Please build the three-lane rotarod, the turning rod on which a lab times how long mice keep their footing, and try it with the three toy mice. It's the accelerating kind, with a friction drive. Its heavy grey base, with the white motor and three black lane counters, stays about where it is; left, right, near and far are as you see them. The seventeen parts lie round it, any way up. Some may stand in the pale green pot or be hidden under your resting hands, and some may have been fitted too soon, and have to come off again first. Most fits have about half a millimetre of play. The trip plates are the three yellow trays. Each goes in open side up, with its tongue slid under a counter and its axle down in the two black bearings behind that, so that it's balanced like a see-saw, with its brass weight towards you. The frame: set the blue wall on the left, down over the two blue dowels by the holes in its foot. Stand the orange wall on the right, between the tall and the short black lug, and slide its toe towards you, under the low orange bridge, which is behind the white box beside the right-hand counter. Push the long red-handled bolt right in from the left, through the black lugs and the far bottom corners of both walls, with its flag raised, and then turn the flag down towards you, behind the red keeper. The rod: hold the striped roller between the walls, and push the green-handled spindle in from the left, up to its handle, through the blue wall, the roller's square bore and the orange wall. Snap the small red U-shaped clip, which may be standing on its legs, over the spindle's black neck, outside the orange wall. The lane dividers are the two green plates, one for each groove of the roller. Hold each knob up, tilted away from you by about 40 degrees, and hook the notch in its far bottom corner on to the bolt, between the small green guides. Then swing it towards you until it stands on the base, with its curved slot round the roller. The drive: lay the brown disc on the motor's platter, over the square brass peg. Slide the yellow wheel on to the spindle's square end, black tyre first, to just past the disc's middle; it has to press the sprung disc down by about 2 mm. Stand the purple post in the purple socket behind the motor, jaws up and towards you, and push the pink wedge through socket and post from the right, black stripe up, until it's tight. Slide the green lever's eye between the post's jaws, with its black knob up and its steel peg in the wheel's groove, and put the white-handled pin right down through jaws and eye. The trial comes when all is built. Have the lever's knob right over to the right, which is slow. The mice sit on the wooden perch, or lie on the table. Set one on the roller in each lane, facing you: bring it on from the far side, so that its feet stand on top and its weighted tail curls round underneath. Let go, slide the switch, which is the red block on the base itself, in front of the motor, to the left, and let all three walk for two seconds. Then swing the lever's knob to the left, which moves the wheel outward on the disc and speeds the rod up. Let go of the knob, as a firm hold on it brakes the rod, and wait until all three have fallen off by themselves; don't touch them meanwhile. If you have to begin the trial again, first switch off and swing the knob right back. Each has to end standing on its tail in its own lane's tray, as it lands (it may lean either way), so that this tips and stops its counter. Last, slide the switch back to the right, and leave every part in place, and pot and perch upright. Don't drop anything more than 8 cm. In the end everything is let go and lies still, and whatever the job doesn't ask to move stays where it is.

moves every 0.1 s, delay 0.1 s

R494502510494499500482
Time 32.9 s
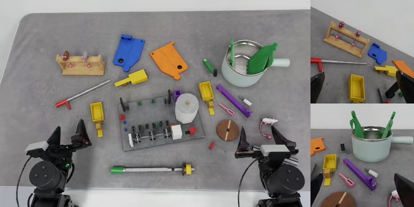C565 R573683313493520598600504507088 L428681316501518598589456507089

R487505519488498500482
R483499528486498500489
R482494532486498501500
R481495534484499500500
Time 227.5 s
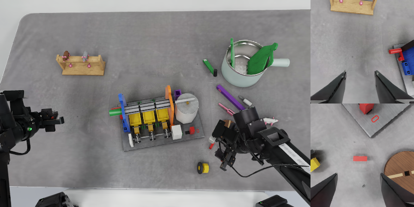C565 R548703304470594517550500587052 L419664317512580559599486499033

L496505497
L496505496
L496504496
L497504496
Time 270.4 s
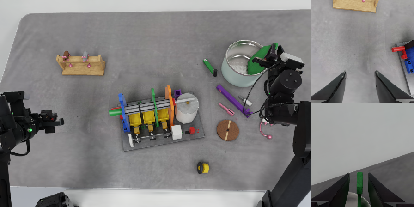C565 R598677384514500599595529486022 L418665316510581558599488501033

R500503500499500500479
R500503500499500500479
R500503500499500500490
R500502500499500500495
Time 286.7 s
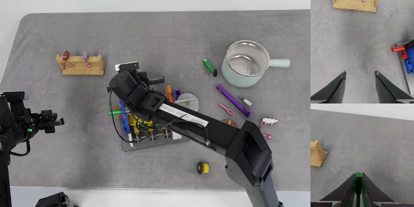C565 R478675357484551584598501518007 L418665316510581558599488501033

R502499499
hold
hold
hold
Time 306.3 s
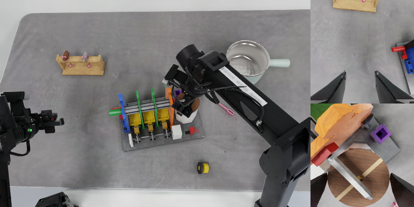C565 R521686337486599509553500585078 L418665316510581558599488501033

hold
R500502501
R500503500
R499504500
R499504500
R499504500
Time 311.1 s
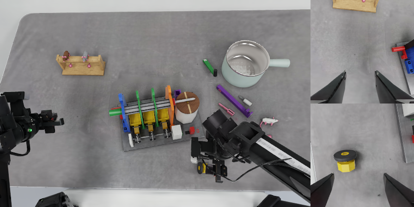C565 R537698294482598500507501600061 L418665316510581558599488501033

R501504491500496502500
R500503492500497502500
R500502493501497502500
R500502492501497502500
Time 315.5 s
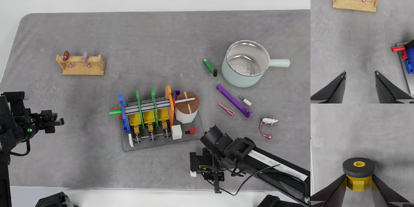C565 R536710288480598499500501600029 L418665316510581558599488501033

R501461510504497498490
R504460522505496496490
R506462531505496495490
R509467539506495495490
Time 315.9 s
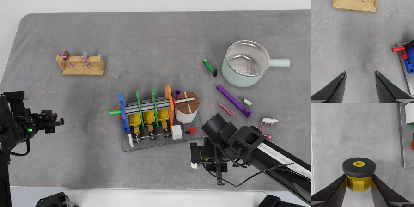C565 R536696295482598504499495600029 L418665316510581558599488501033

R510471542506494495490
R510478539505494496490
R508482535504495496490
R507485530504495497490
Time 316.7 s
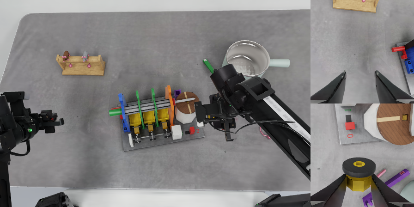C565 R542680324491598517490483598029 L418665316510581558599488501033

R498490532504496497490
R497492530503496498490
R498495519502497498490
R492501510501498498490
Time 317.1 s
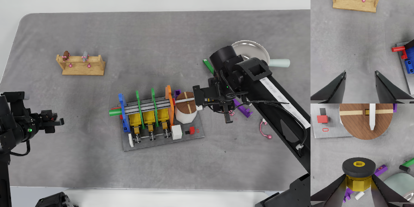C565 R541677336493597521486478596029 L418665316510581558599488501033

R487505506501498499490
R486506507502498499490
R487504507
R489503506
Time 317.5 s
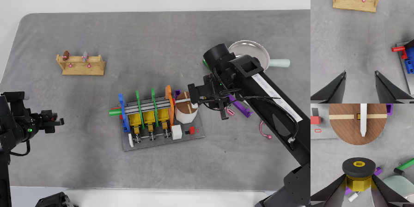C565 R538678339495597523483477596029 L418665316510581558599488501033

R492502504
R493502502
R493503500
R492504500
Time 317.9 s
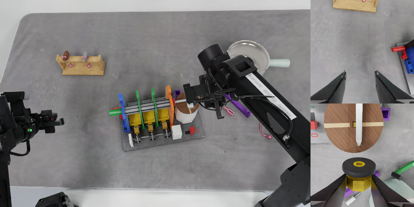C565 R536679340495597523482476595029 L418665316510581558599488501033

R492506499
R493505499
R496503499
R497502500
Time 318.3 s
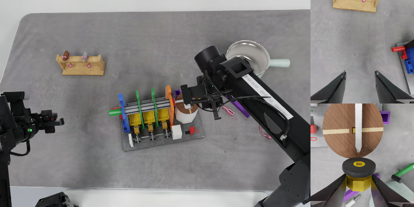C565 R534680340495597524483476595029 L418665316510581558599488501033

R497501500
R498501500
R498501500
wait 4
R499501500
R498502499
R498503499
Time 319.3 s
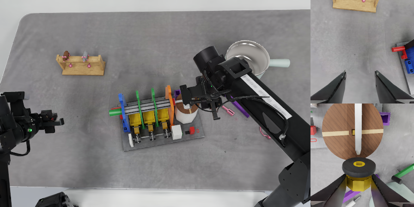C565 R534681340495597524483476595029 L418665316510581558599488501033

R499504498499500499490
R499504498
R499504498
R500504499
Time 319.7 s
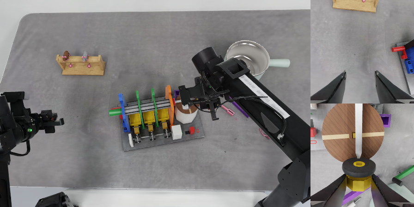C565 R533682340495597524483476596029 L418665316510581558599488501033

R499505499
R498504499
R497504498
R496504498
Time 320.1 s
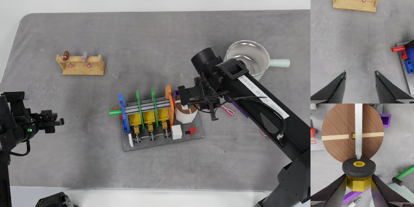C565 R533682340496597524483476595029 L418665316510581558599488501033

R496503498
R496503498
R495503497
R495504497498498500490
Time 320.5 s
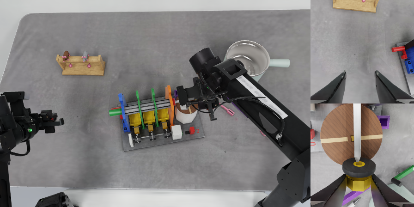C565 R532682340496597525483475595029 L418665316510581558599488501033

R495504496
R495504496
R495503496
R494503496
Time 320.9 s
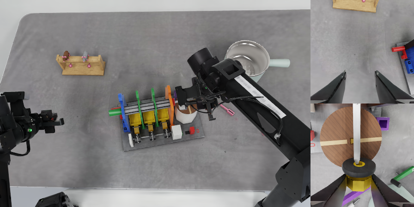C565 R531682340497597525483475595029 L418665316510581558599488501033

R493503496
R492503495
R491503495498499502490
R491504495
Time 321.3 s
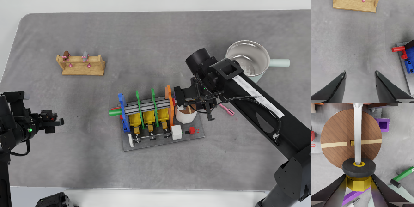C565 R530682340497597525482475595029 L418665316510581558599488501033

R490503496
R489503496
R488503496
R489502496
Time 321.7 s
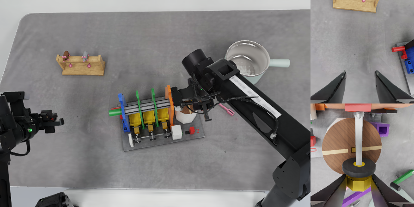C565 R528682339497597524482475595029 L418665316510581558599488501033

R489502496
R490502497
R490502497500499501490
R493502497
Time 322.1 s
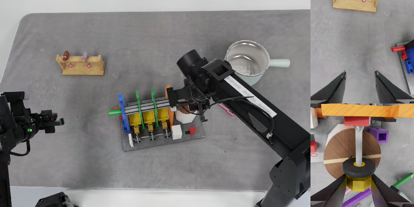C565 R525682339497597524482476595029 L418665316510581558599488501033

R495502498
R496502499
R496502499
R496502499
R497502499
R497502499
R496501499
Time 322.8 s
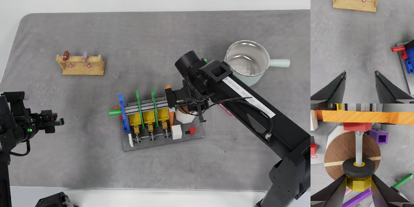C565 R524682338497597525482475595029 L418665316510581558599488501033

R497501499
R497501499
R497501499
R497501499
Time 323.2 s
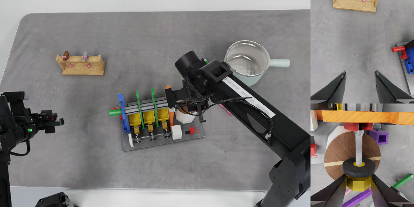C565 R524682338497597525482475595029 L418665316510581558599488501033

R497501499
R496500499
R496499500
R494500499
R493500498499499502490
R498500499
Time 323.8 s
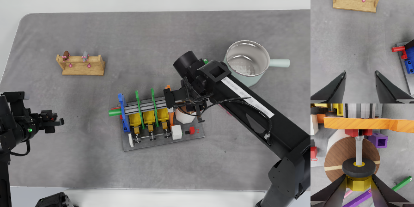C565 R523682338495597525481475595029 L418665316510581558599488501033

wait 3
R500500500
R501500500
R502500500
R503500500
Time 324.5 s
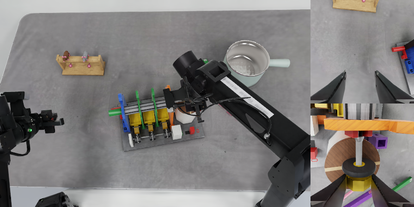C565 R523682338495597524481475595029 L418665316510581558599488501033

R504500501
R504500501
R504500500
R503500500
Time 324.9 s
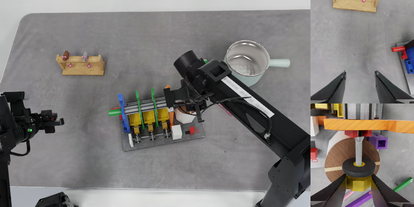C565 R523682338494597524482476595029 L418665316510581558599488501033

R503500500
R504500500
R504500500
R503500500
R502500499
hold
hold
R502500500
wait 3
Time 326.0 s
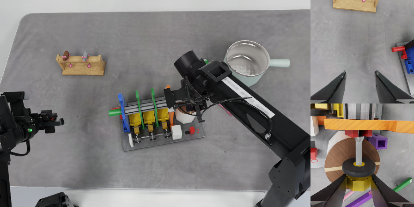C565 R523682338494597524481475595029 L418665316510581558599488501033

R502500499
R503500500
R504500500
R505500500
R507500500
R507500500
R507500500
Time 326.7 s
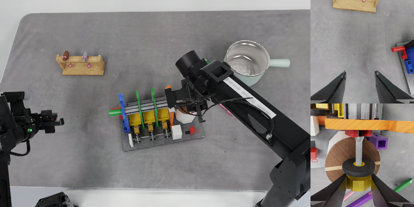C565 R523682338493597524481475595029 L418665316510581558599488501033

R506500501
R506500501
R506500500
R506500500
R506500501
R505500501
R504500500
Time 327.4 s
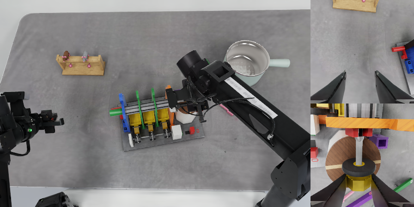C565 R523682338492597524481475595029 L418665316510581558599488501033

R504500500
R503500500500501499516
R503500500500501499516
R503500500500501499513
R493497503502499503500
R491497503502499503500
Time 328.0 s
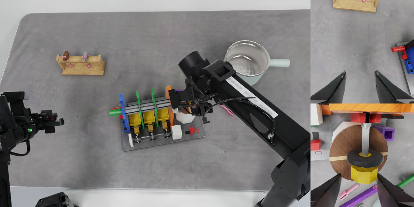C565 R527683337497597522482478596043 L418665316510581558599488501033

R493498502502499503500
R496498502
R498492499
R499486496
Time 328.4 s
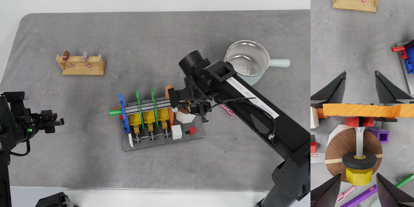C565 R526682338495597524482475595043 L418665316510581558599488501033

R501480495
R502480494
R513478491499506505500
R522474488500511511500
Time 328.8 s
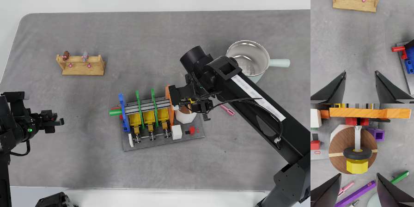C565 R526675337493597525482474595043 L418665316510581558599488501033

R532482489500514514500
R536494493500514514500
R527502497499510510500
R526502499501510511500
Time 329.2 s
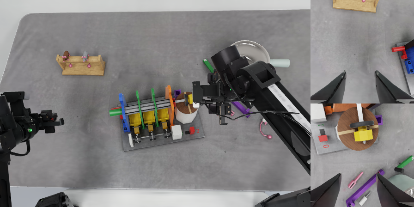C565 R538669333482595527501473596043 L418665316510581558599488501033

R530504500501511513500
R527503500501510511500
R525506501501509511500
R529509501501510512500
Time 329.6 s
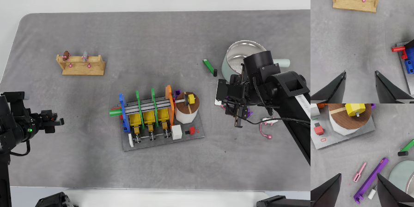C565 R550671332474592530519474595043 L418665316510581558599488501033

R526508501501509510500
R524509502502509511500
R527513502502510512500
R525512502502509510500
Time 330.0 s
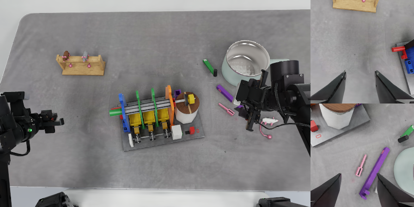C565 R561676331466587535535478591043 L418665316510581558599488501033

R522513502503508511500
R524517502503509512500
R522516501502508510500
R519518502502508510500
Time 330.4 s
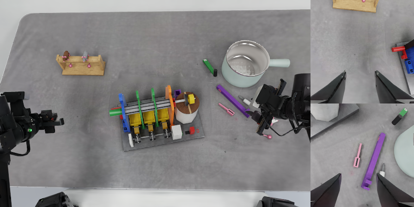C565 R571682331459582541550482585043 L418665316510581558599488501033

R520523502502510512500
R518522501501509511500
R515521502502509511500
R513522503502509511500
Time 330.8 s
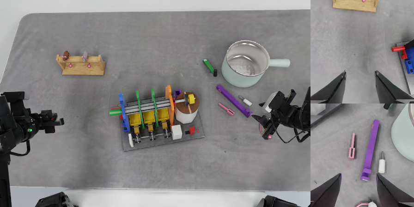C565 R579691330454576547562488578043 L418665316510581558599488501033

R512523502501509510500
R507514502502506507500
R504511502502505505500
R503511502501504505500
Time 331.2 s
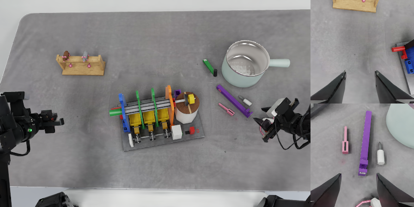C565 R582699330452570553570494571043 L418665316510581558599488501033

R503512501501504505500
R502510501501504505500
R501508501501503504500
R501507501500503504500
